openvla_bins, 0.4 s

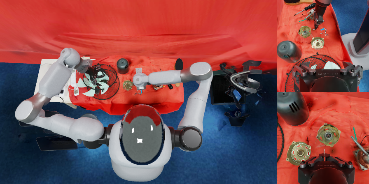R 1 -68 1311, -3 2 100, 100 -7 3, 4. L -242 -89 1159, 47 33 82, -14 94 -30, 100. Camera 1287, 0 -30 -95

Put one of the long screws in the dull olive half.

127 92 144 127 123 110 0 128 128 128 128 128 128 249
